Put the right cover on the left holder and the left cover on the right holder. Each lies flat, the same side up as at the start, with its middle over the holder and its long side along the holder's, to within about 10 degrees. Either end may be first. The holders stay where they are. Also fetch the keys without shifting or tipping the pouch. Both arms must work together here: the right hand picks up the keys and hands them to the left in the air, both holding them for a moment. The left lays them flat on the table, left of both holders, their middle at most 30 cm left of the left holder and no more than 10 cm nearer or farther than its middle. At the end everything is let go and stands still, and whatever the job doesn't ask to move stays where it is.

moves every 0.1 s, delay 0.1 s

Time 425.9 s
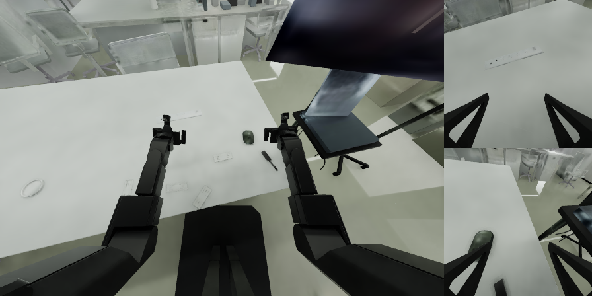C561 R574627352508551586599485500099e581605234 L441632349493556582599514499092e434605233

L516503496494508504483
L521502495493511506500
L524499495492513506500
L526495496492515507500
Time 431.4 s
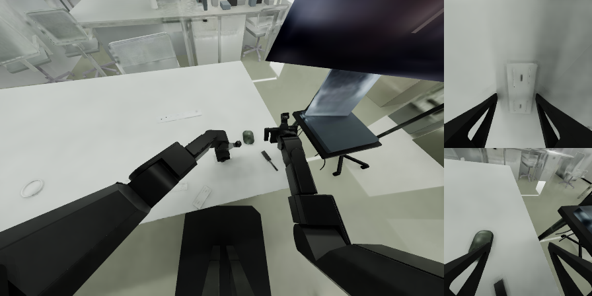C561 R574627352508551586599485500099e581605234 L503662328500600501525501403068e447590279

L504507494
L504507494
L504507494
L504506495
L504506494
L504507494
L504504494499500500461
L504501495499500501461
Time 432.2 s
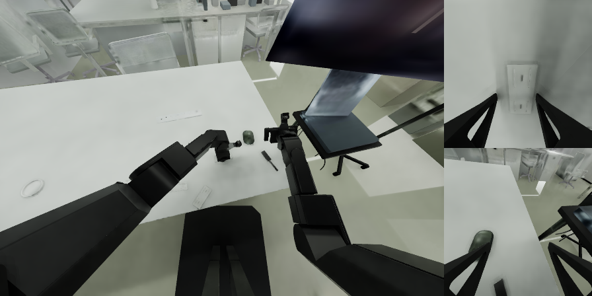C561 R574627352508551586599485500099e581605234 L504662328500600501526501403061e447589279

L503501495499500501476
L505501495499501500492
L505501496499501499492
L505502496500500499492
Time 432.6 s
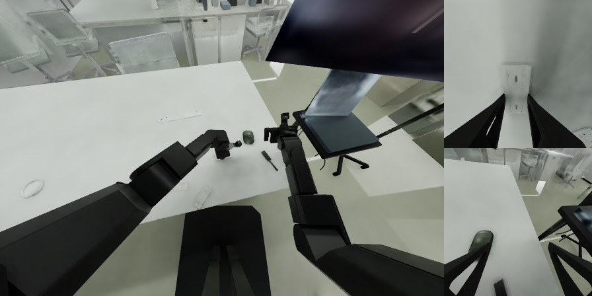C561 R574627352508551586599485500099e581605234 L503662328499600501526501403038e448590279

L504497495
L504491496
L503481494500499498490
L500473493500498498490
L486478490501494497490
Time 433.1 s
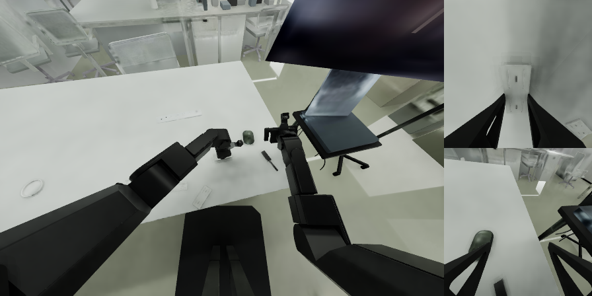C561 R574627352508551586599485500099e581605234 L504657326498600499526500403038e446590278

L473486488501489498490
L474494486500491499490e470506480
L476497484501491498490e470503482
L472495485502491499490
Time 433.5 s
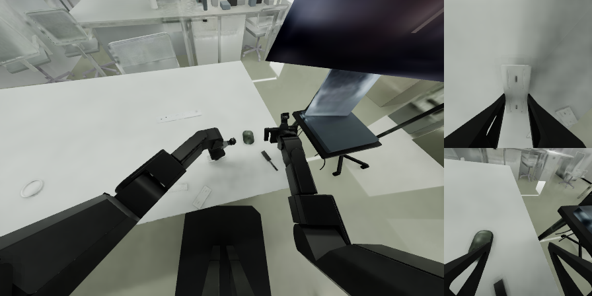C561 R574627352508551586599485500099e581605234 L494652323499600499539499408038e437593270

L469498479501491499490
L480501483500493499490
L480497487501492499490
L475494488501489498490e472496484
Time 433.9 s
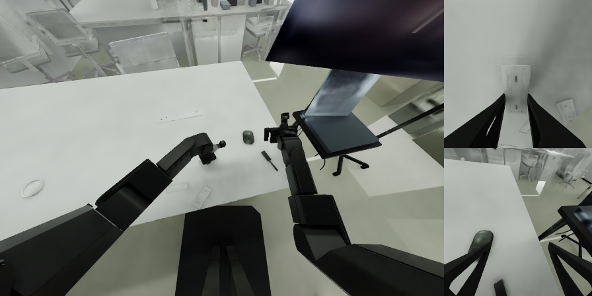C561 R574627352508551586599485500099e581605234 L484652317498600499550500413038e427594262

L466497482500489499490e464493480
L471500487501495502490
L482499483500494499490
L481497482500490498490
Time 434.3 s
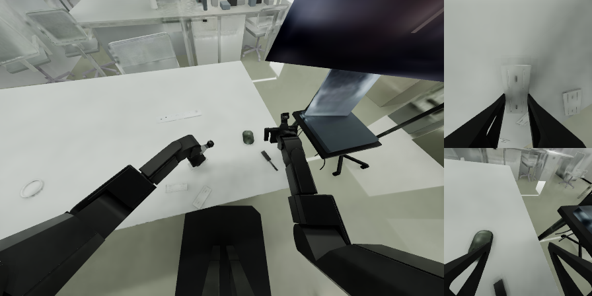C561 R574627352508551586599485501099e581605234 L471651313498600499561501421038e416591257

L470497481501489499490e471491478
L473498487501492500490e472487489
L473497488501495501490
L479497484500492498490
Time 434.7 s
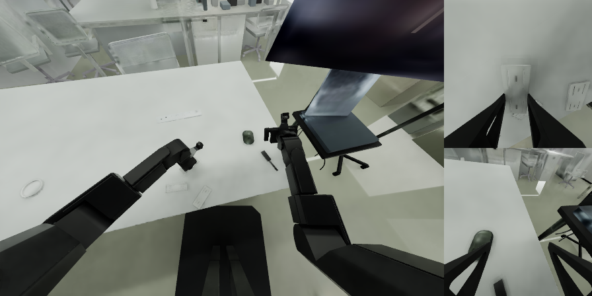C561 R574627352508551586599485500099e581605234 L460650308498600499572501431038e408589250

L473498478500489499490
L475498485500492500490e478487486
L476496488501493500490e477484490
L474495489502492501490
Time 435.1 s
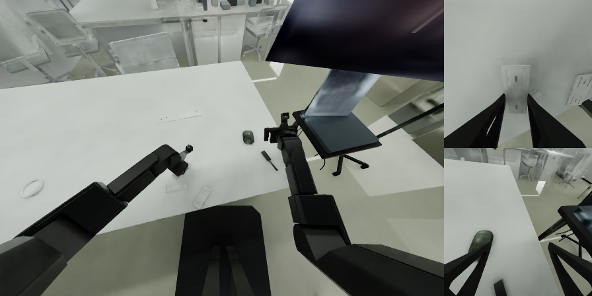C561 R574627352508551586599485500099e581605234 L451651301499600498581499442038e401586243

L470495484501490499490
L479499483499493499490
L477498486500493500490
L475495488502490499490e481482487
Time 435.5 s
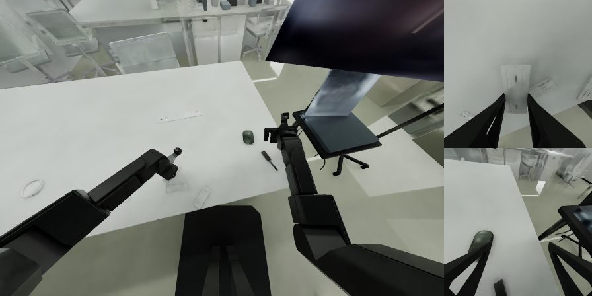C561 R574627352508551586599485500099e581605234 L441650297499600498587500451038e394580238

L465496481500488501490e476476483
L472497485500494503490
L482499485500494499490
L480497485501491498490
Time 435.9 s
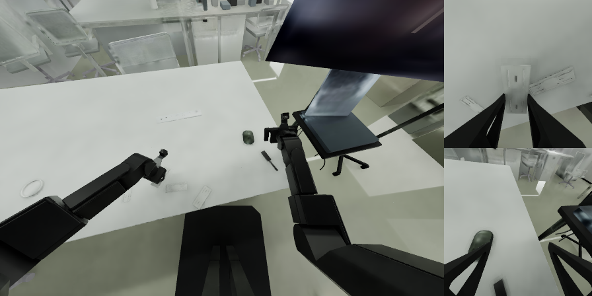C561 R574627352508551586599485500099e581605234 L429650292498600499593501464038e387573233

L467496483500489501490
L475496488500493501490
L477496489501493500490
L475497486501490499490e488482485
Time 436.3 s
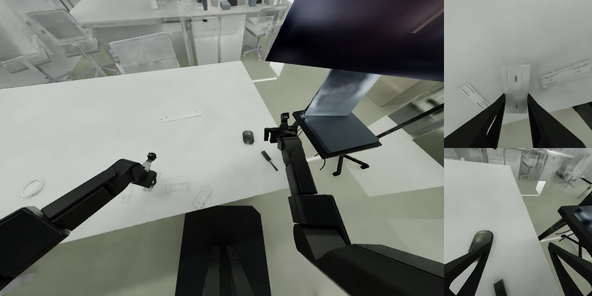C561 R574627352508551586599485500099e581605234 L420649287500600499597500476038e383569226

L463497481500488502490
L473496488500493502490
L477497489500493500490
L472499486500490499490
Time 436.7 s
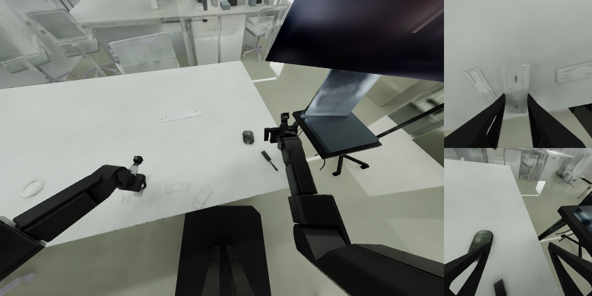C561 R574627352508551586599485500099e581605234 L410649282500600499599499489038e379563221

L460498481499488502490
L469499486499491503490
L475499489500493502490
L478499490500493500490
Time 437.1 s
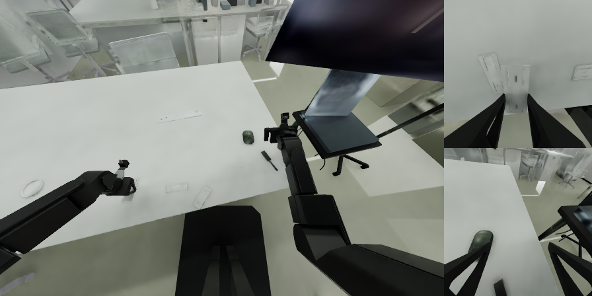C561 R574627352508551586599485500099e581605234 L400648277501600499600499502038e377557217

L473499487499493502490
L476499490500494502490
L483499491500495501490
L485500492499496501490
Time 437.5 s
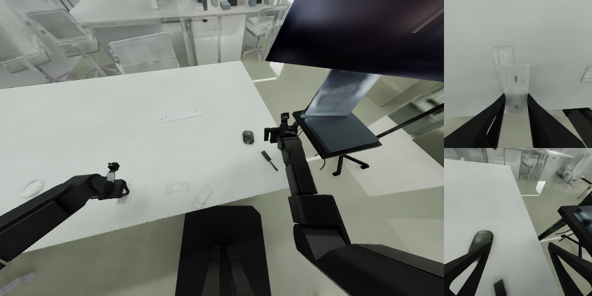C561 R574627352508551586599485500099e581605234 L393648274501600499599499511037e375554214

L487499495499496501490
L488499495500497501490
L488499494500497501490
L488499493499497501490
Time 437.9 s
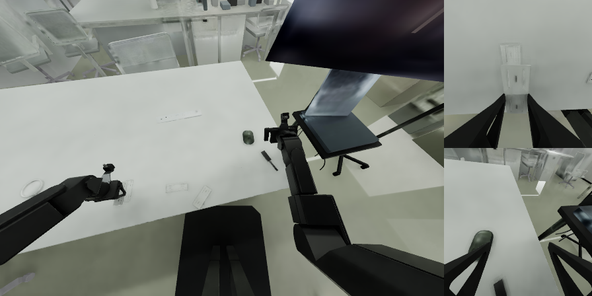C561 R574627352508551586599485500099e581605234 L390648272501600499599499515037e375553213

L488499495500497501490
L490499496e501499494
L493499496
L496500497
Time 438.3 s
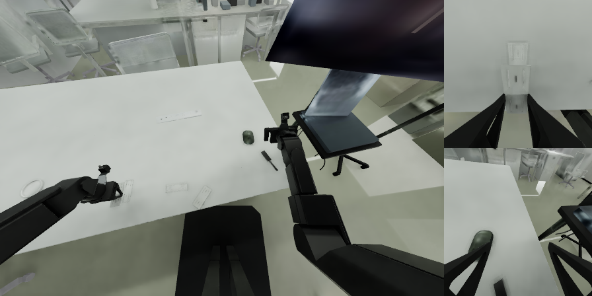C561 R574627352508551586599485500099e581605234 L387647271501600499598500518037e375552212

L498501497
L498501497
L498501497
L498501497
L499500498
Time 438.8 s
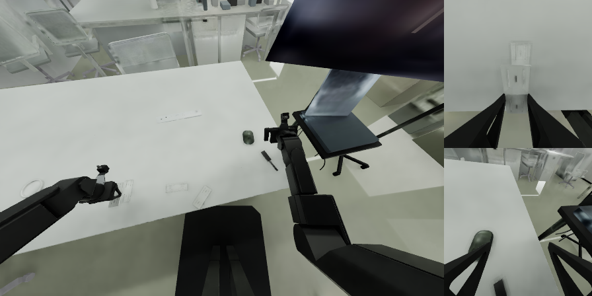C561 R574627352508551586599485500099e581605234 L386647271500600499598500518037e375552211

hold
hold
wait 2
L501507507
L501514513
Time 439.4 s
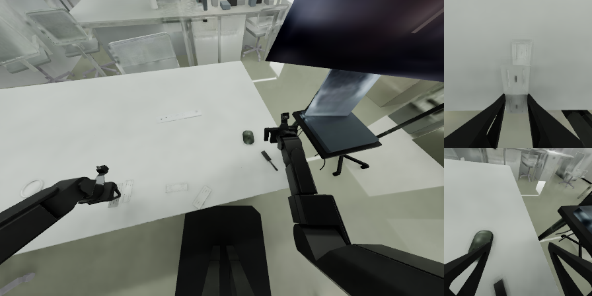C561 R574627352508551586599485500099e581605234 L386648271499600499598501518037e375552211

L504519518
L505519514
L504517510500500500490
L503513509
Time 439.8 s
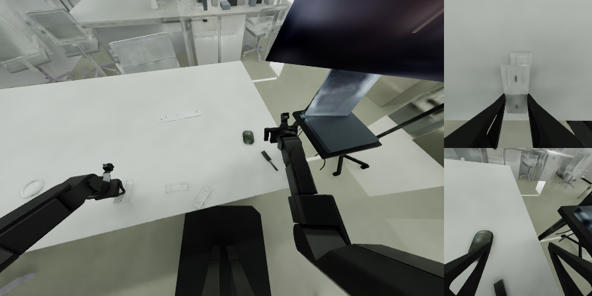C561 R574627352508551586599485500099e581605234 L385654275499600499598501518037e377558214

L505510509
L504508508
L504508507
L504509505
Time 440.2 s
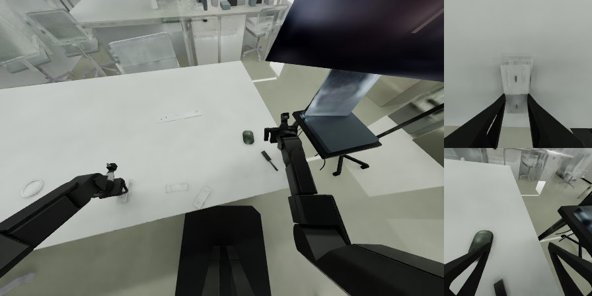C561 R574627352508551586599485500099e581605234 L385657277498600499598502518037e379562216

L504509504
L505508504
L504505505
L504503505
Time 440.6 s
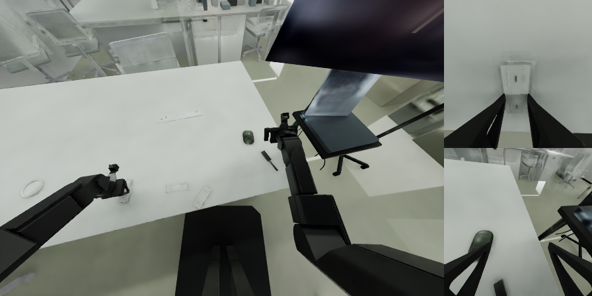C561 R574627352508551586599485500099e581605234 L385660277498600499598502519037e380563217

L504501506
L505501505
L505501505
L505501505
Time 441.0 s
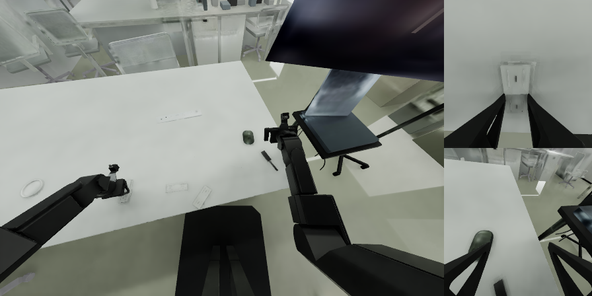C561 R574627352508551586599485500099e581605234 L385660277498600499598502519037e380564217

L503500504
L502500502
hold
hold
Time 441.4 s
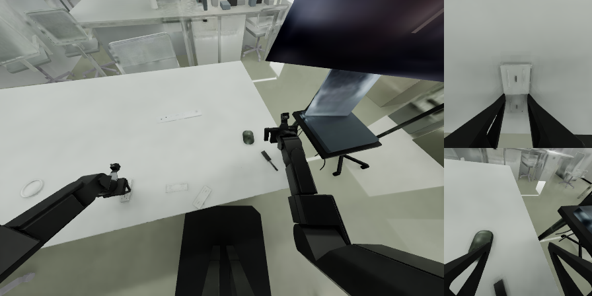C561 R574627352508551586599485500099e581605234 L386660278499600499598501518037e380564218

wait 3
L500500500500501500532
L500500500500501500532
L499500500500500500522
hold
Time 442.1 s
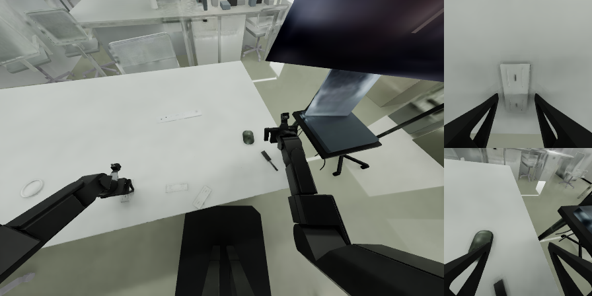C561 R574627352508551586599485500099e581605234 L387660278499600499598501518066e380564218

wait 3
L499495500
L500490500
L503479500
L507470500501502499500
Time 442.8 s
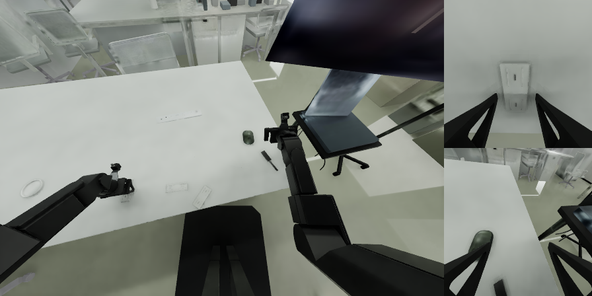C561 R574627352508551586599485500099e581605234 L388659278500600499598501519067e380564218

L517472499501507500500
L529479498501509501500
L529488497501507499500
L533496493499508498500
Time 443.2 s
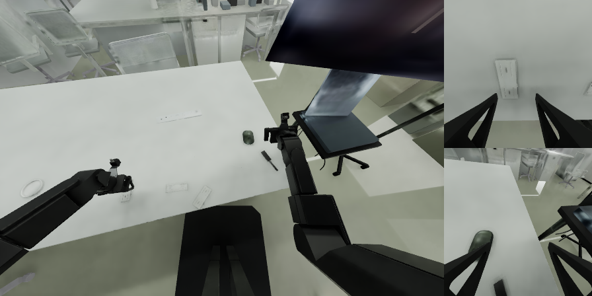C561 R574627352508551586599485500099e581605234 L393650280499600501599501513067e378560216

L535499490498509499500
L545498493499510498500
L533498497501506498500
L534497501501506497500
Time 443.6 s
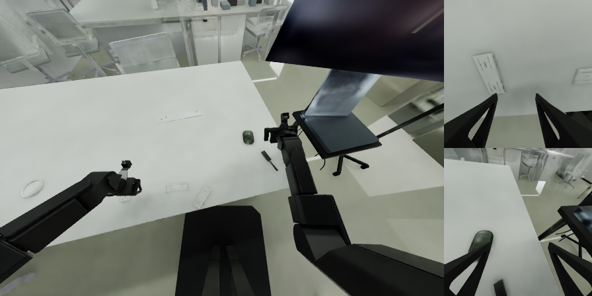C561 R574627352508551586599485500099e581605234 L404650277498600499600502503067e379562217

L534496500501508499500
L547496500501510497500
L535497498500506497500
L532496500501506497500e509513500
